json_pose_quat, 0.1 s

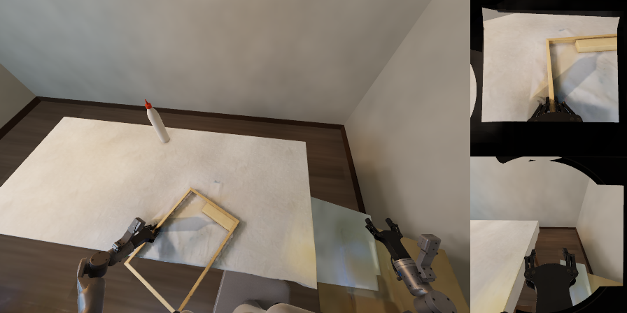R 471 -324 216, 92 29 -26, 29 -96 -4, 72. L 228 561 21, 74 -24 -63, -30 -95 0, 12. Camera 143 142 942, 53 16 -84, 29 -96 -1
{"right": {"position": [0.471, -0.324, 0.216], "rotation": [0.104, -0.786, -0.103, -0.601], "gripper": 0.072}, "left": {"position": [0.228, 0.561, 0.021], "rotation": [0.068, 0.892, -0.138, 0.424], "gripper": 0.012}}

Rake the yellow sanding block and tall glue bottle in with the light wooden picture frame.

{"left": {"position": [0.216, 0.571, 0.021], "rotation": [0.066, 0.893, -0.138, 0.423], "gripper": 0.000}}
